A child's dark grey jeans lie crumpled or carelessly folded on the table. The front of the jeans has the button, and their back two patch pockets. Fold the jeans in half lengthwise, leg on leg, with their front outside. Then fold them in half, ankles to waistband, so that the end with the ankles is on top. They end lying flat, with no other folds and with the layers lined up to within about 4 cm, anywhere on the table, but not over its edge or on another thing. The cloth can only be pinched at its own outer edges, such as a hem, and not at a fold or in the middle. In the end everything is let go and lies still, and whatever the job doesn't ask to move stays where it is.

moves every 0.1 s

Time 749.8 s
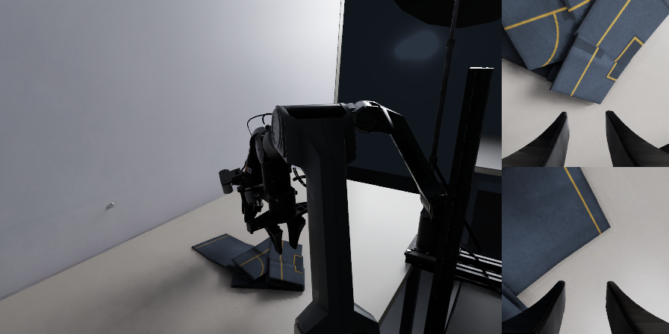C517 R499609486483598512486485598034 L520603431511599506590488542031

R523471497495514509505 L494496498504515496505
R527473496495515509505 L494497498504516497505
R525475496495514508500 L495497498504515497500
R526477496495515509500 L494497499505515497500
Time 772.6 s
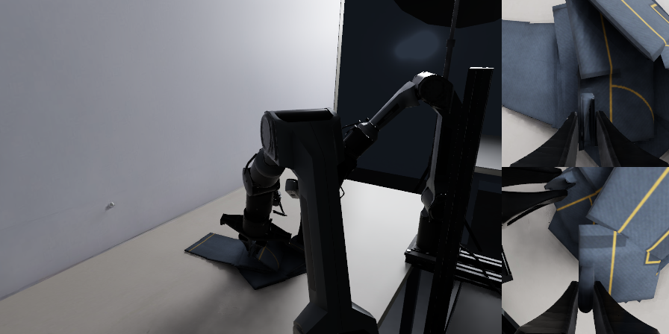C517 R531609449454579459536558573011 L502614449495589546595519474015

L497501500
L497500500
L498500500
hold
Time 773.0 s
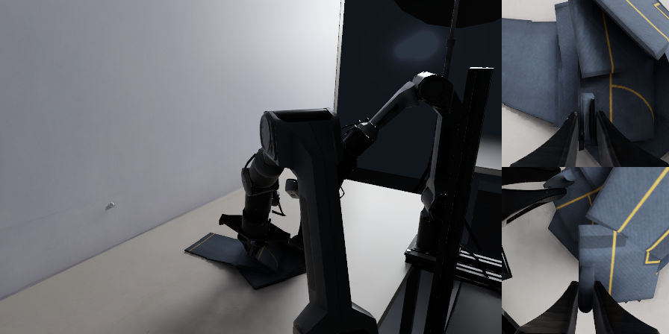C517 R531609449454579459536558573011 L502614449495589546595518474015

hold
hold
R502484504505494498505 L494485497497502507505
R504469508510488497500 L488470495495503514500
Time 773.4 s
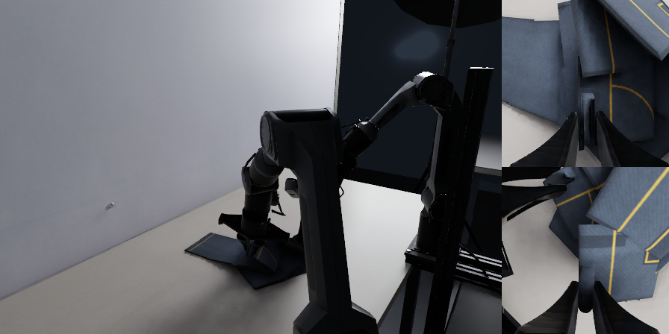C517 R531608450456580459534557575011 L500613449492589544594521474015

R503462513515484497500 L487463493496504516500
R502463517519483498500 L489460493499505515500
R501470518520483498500 L492465493501505512500
R499473518520483499500 L494468494502505511500
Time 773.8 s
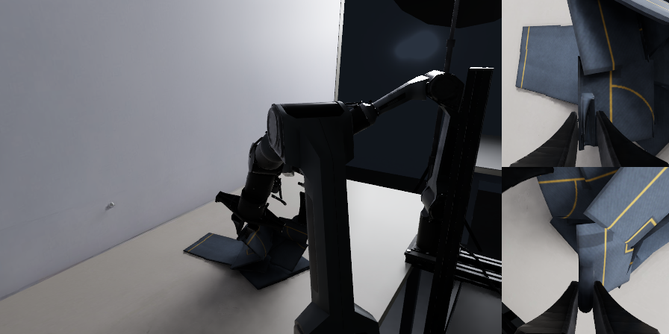C517 R532598455467588467521541589012 L496601448481587544588535469015

R497474518520483500500 L494470494503506511500
R496474519520483500500 L495472494503506510500
R494473520520483501500 L495475493502506509500
R492473520520483503500 L495477493502505508500
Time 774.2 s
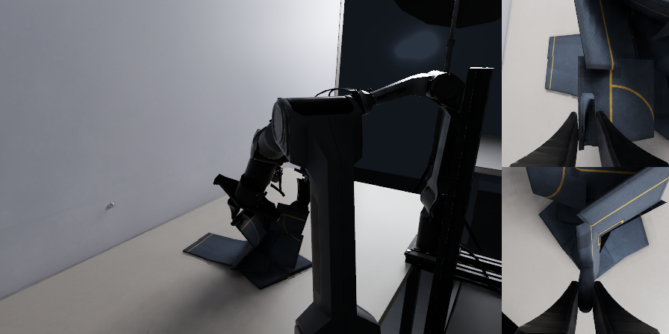C517 R531590461473594480503522598012 L493592448474583550583546467015

R491475521520483503500 L495477493501505508500
R491476521520482503500 L494477493501506508500
R490476521520482503500 L493477493501506508500
R489476521520481503500 L492476494502505508500
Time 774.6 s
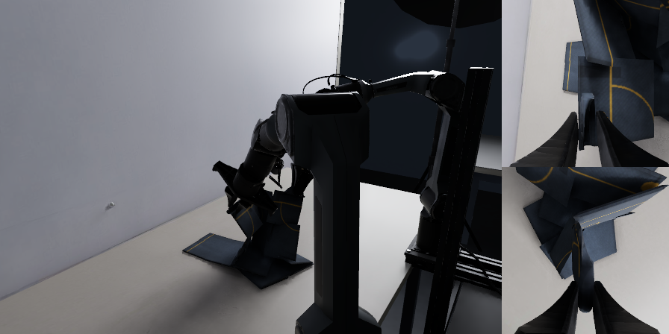C517 R528583467474596493483502599012 L491585447471579554577553464015

R488476521520482504500 L491476494502505508500
R487476520520482504500 L491476495502504508500
R486475520522485504500 L490476496502504507500
R485475520523487504500 L489475497502504507500
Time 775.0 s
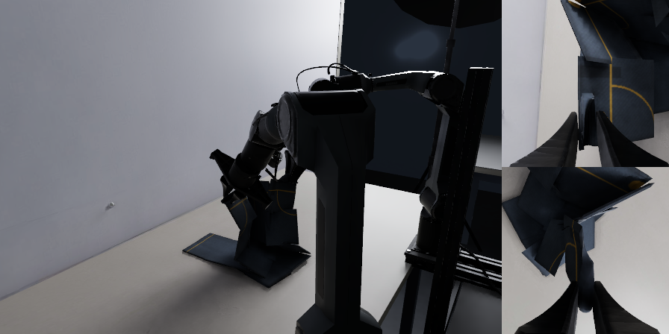C517 R525577473471595508466481592012 L488579447468575557571559462015

R485475520524489505500 L488473498503504506500
R485475520524489505500 L489472498503505506500
R483473520524489506500 L488472499503504506500
R481471520525489506500 L489471500503504505500
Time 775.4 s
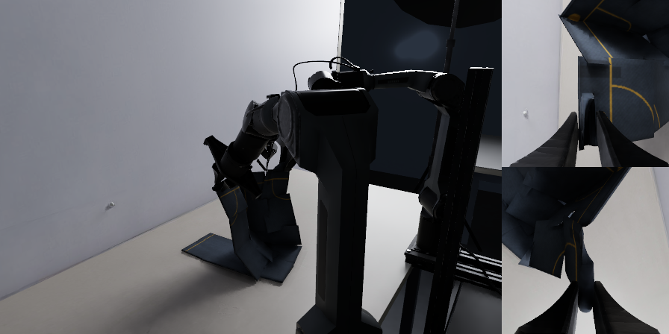C517 R522571479467590528456459580012 L483571447465571561565565461015

R479468520525489507500 L487468501503504505500
R477466521524488508500 L486466502503504505500
R474459523522486509500 L480458504505505508500
R472453525520483510500 L475452506508505510500
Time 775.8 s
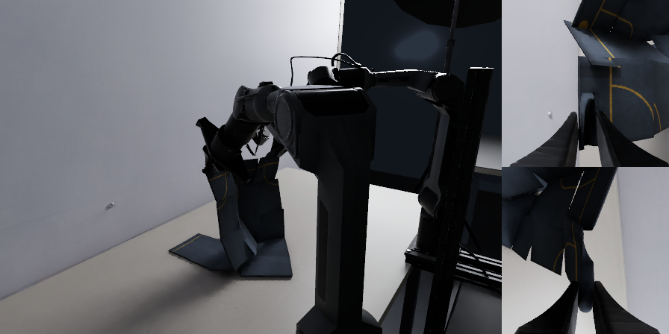C517 R516562486457580542448440561012 L478561449463566565558571460015

R470445528519483512500 L469445509509505512500
R469440530518485513500 L466440512509505512500
R469435531517489515500 L463438515509504511500
R471434530515493517500 L462441515507502510500
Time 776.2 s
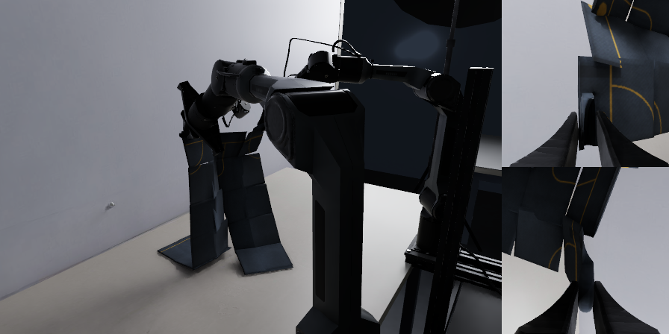C517 R507546495442567547448425541012 L465541454458553573546583467015

R471434530514495518500 L463445515506501509500
R471435529514496519500 L463446516506501509500
R469436527514497519500 L465447519509501513500
R467438526514498518500 L466447522511501516500
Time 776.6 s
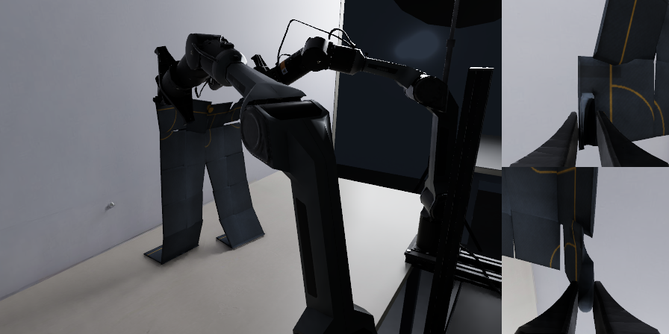C517 R497529505431549552460413529012 L450523460451540577534590474015

R469444523512499517500 L469452522513501518500
R473450520512500516500 L472455521514501519500
R477456517510500515500 L476459519515501520500
R480460515510499514500 L479461517516501521500
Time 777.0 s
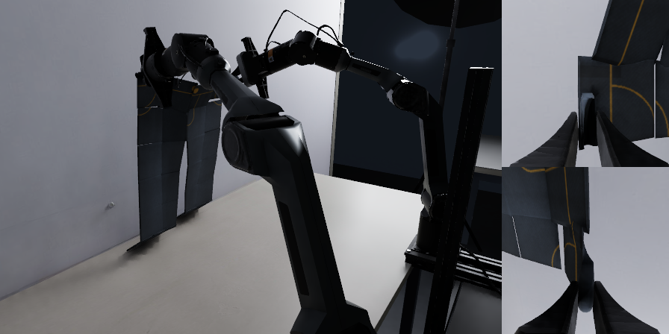C517 R488517512425534557472406520012 L440511467446519582515598487015

R482463513509499513500 L482464515517501521500
R484464512509499513500 L484465513517501522500
R485465511509500513500 L485465511517501522500
R486465511509500513500 L485464510517501522500
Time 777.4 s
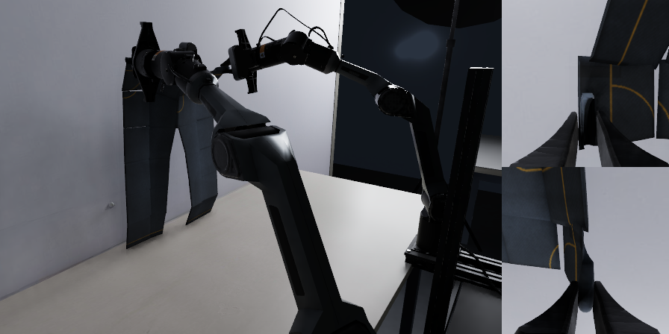C517 R481511516422523558481403513012 L434504473445494584492600502015

R491472507507499510500 L491472505513500515500
R497478503504499507500 L497481501508500508500
R501482500503499506500 L502487498505500503500
R502484499503499505500 L503488497503500502500
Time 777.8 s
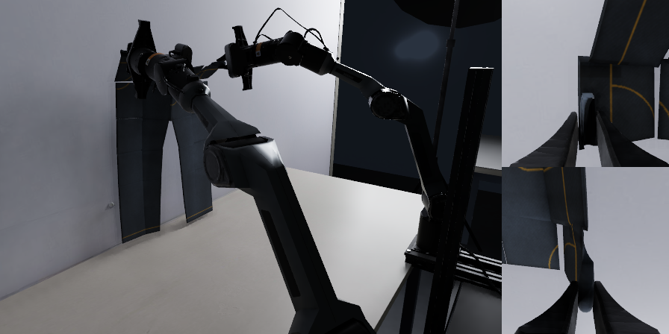C517 R479508518421518559485402510012 L431501475447483583483598509015

R502485498502499505500 L503489497503500502500
R502485499502500505500 L503490497503501501500
R503487499501500504500 L503491498
R503489499501500503500 L502493498
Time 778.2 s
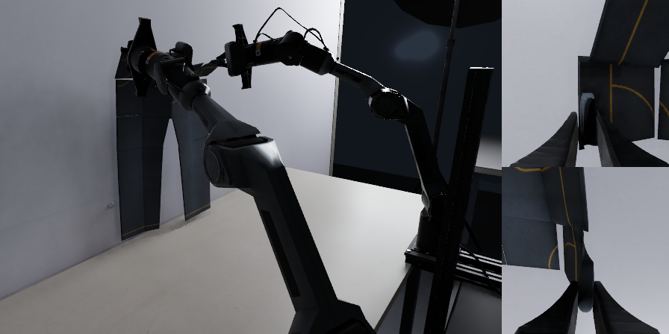C517 R479506518421516559487401509012 L432499475447481583482598511015

R502492499 L501495498
R502494499
R502496499
R501498500
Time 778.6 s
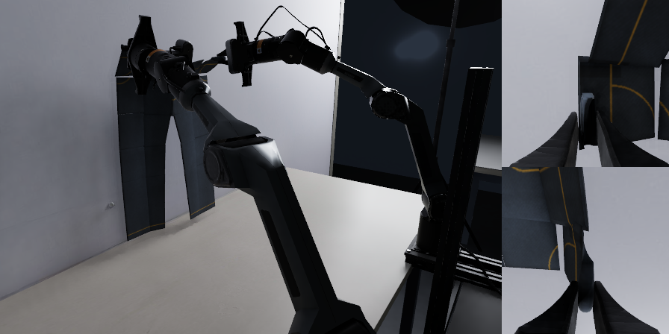C517 R479505517420514559489401508012 L432498474447481583482598512015

hold
hold
hold
hold
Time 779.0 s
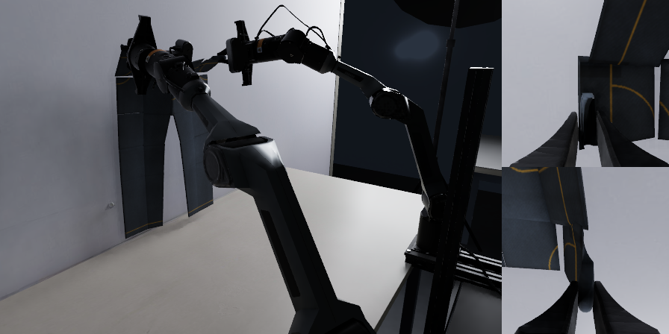C517 R480504517420514559489401508012 L432498474447481583482598512015

hold
hold
hold
hold
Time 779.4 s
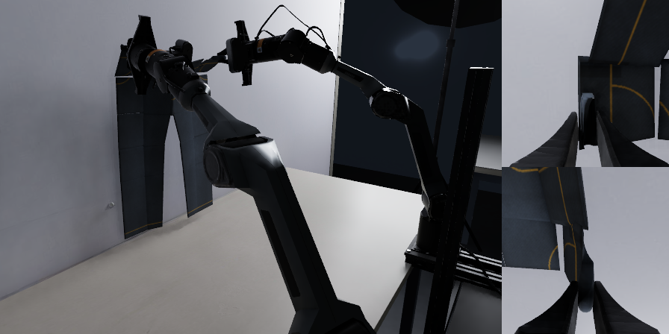C517 R480504517420514559489401508012 L432498474447481583482598512015

hold
hold
hold
hold
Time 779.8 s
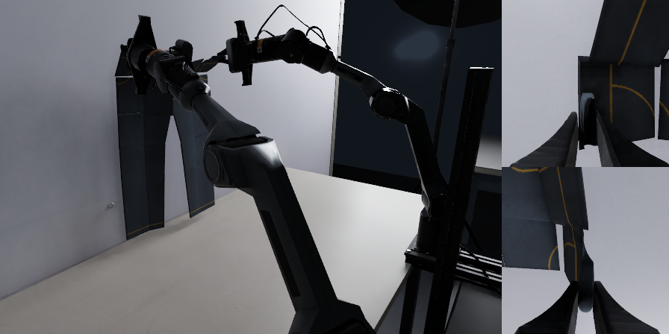C517 R480504517420514559489401508012 L432498474447481583482598512015

hold
hold
hold
hold
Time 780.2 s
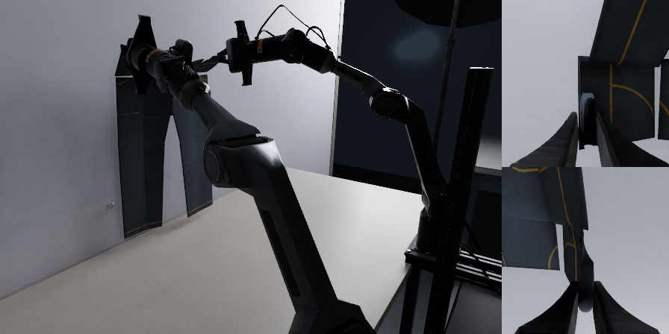C517 R480504517420514559489401508012 L432498474447480583482598512015

hold
hold
hold
hold
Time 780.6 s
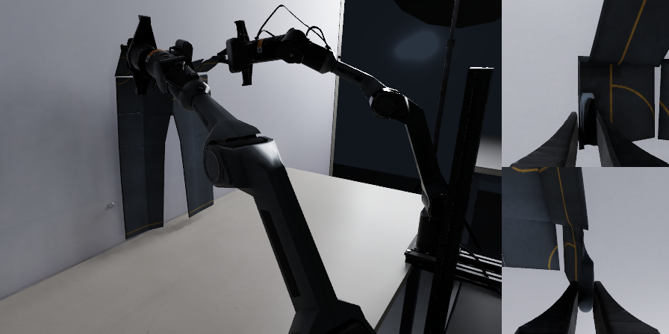C517 R480504517420514559489401508012 L432498474447481583482598512015

hold
hold
hold
hold
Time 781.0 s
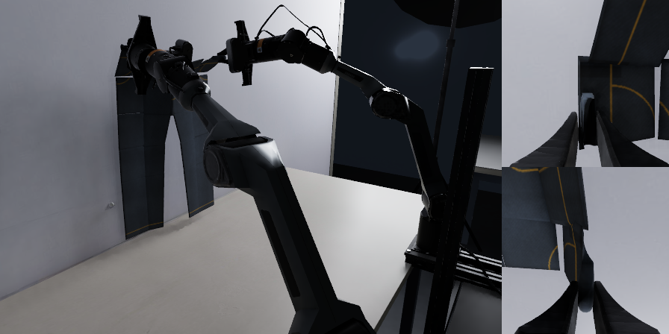C517 R480504517420514559489401508012 L432498474447481583482598512015

hold
hold
hold
hold
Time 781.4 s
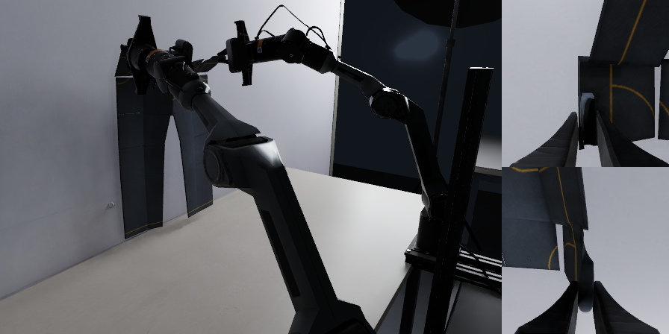C517 R480504517420514559489401508012 L432498474447481583482598512015

hold
hold
hold
hold
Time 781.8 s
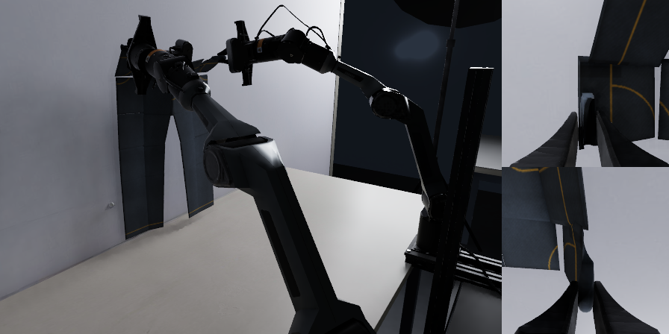C517 R480504517420514559489401508012 L432498474447481583482598512015

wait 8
L499500497500500500508
L497500495
L497499495
L497497495
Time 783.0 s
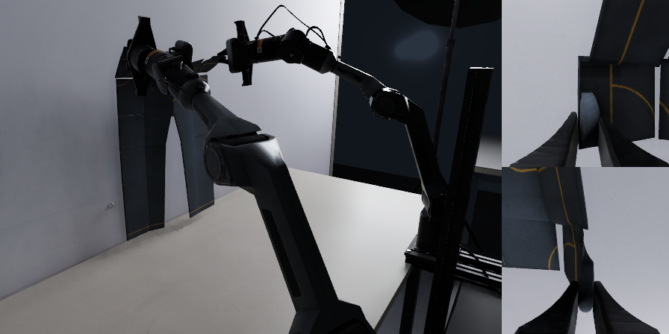C517 R480504517420514559489401508012 L432499474448482583483598511015

L496497494
L497497495
L498498497
L499498498
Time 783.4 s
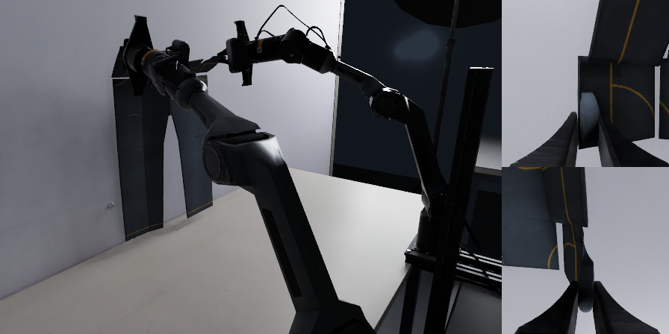C517 R480504517420514559489401508012 L430498472448482583483598511015

L499498499
L500498499
L500497499
L500498499
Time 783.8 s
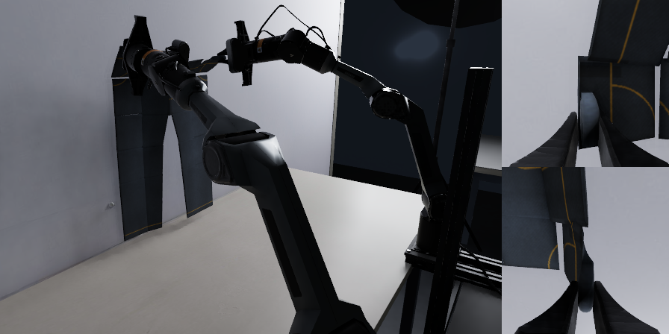C517 R480504517420514559489401508012 L430498472448481583483598511015

hold
hold
hold
hold
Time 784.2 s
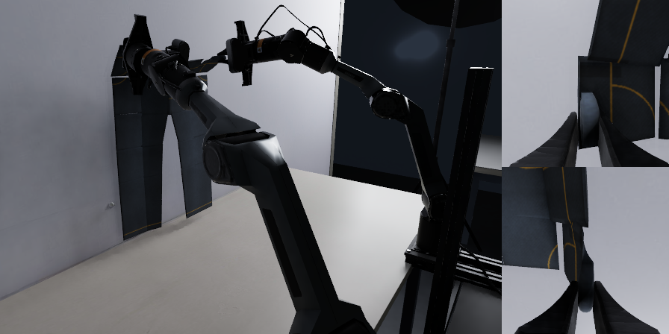C517 R480504517420514559489401508012 L430498472447480583482598512015

hold
hold
hold
hold
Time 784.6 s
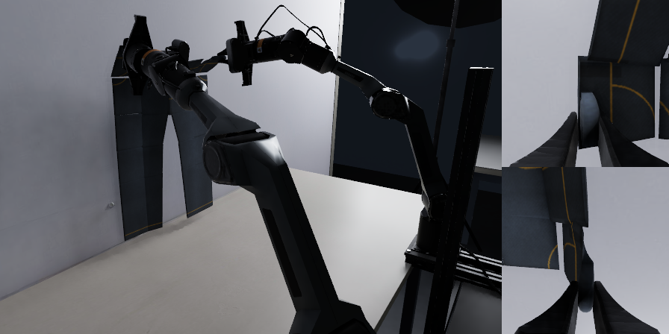C517 R480504517420514559489401508012 L430498472447481583482598512015

hold
hold
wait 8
R513501493498500497508 L512502492497499496500
R525501487496500495500 L524504483494498492500
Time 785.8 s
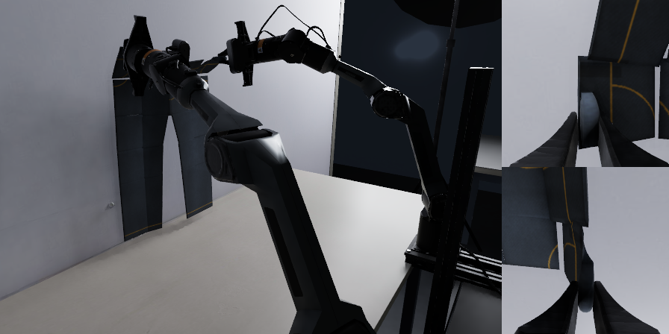C517 R481505517421516559487401509012 L432499470446484583486599510015

R536501481495500493500 L534504477493497490500
R529497484496499495500 L527500483495498494500
R518511487496499495500 L518515489494498493500
R509527490495499493500 L509534494491498490500
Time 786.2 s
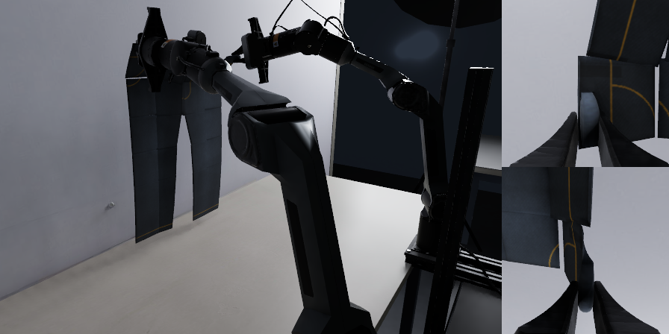C517 R490506513422523558481403514012 L440499464444492582493600505015

R506539492495500491500 L507549497489497486500
R506540492494500491500 L508552497488497486500
R508538491494499492500 L509550494489496486500
R509533491495499493500 L510545493490497488500
